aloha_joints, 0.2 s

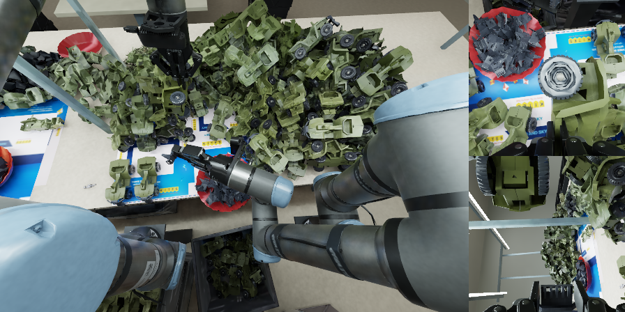R joints -4 -103 -143 64 68 92, 268 141 314, 44 90 -5, -4 -4 -100, 37. L joints -102 -100 -70 -114 91 -189, 452 125 380, -24 7 -97, 6 100 6, 8. Camera 70 2 759, 37 -4 -93, -6 -100 2
[-1.774, -1.738, -1.222, -1.998, 1.586, -3.300, 0.10, -0.068, -1.803, -2.503, 1.114, 1.185, 1.599, 0.43]

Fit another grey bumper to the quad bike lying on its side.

[-1.502, -1.530, -1.413, -2.013, 1.525, -3.507, 0.00, -0.068, -1.803, -2.503, 1.114, 1.185, 1.599, 0.00]
